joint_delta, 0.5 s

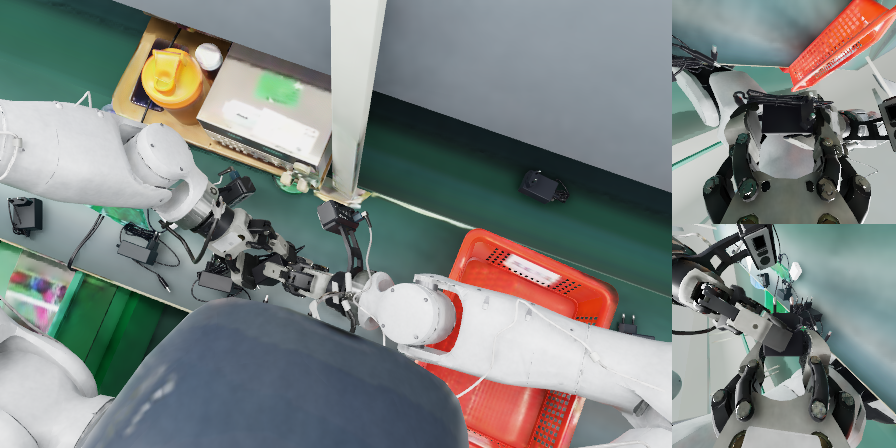R joints 6 -53 -30 -125 61 8 -2, 232 98 195, 0 87 -50, 17 -49 -85, 45. L joints 135 49 -103 -121 -106 2 -36, 236 108 192, -22 -74 -64, 63 -61 48, 65. Camera 192 -13 1002, 17 6 -98, 34 -94 0

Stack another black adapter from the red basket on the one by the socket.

R501501500499500500501522 L499500500499500500500459
